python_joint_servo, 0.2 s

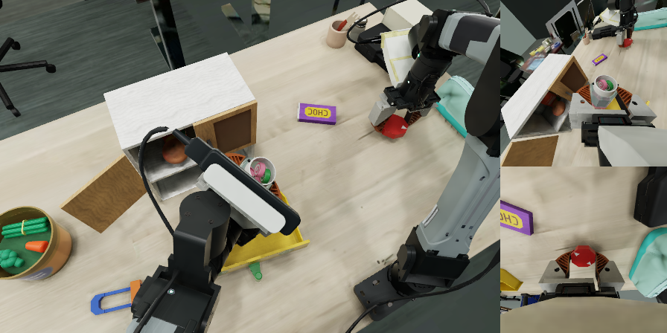R joints -36 117 87 -65 0 -23, 292 -459 29, -8 5 -100, -21 -98 -4, 63. L joints -46 73 33 15 5 27, 272 -54 164, 57 -71 -41, -81 -43 -39, 63. Camera 66 58 659, 41 -21 -89, -46 -89 0
right.servo_j([-0.622, 2.049, 1.519, -1.130, 0.000, -0.408])
right.gripper.move(0.063)
left.servo_j([-0.796, 1.274, 0.579, 0.270, 0.090, 0.474])
left.gripper.move(0.063)

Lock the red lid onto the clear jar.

right.servo_j([-0.621, 1.997, 1.583, -1.166, -0.010, -0.405])
right.gripper.move(0.048)
left.servo_j([-0.997, 1.516, 0.625, 0.458, -0.442, 0.423])
left.gripper.move(0.048)
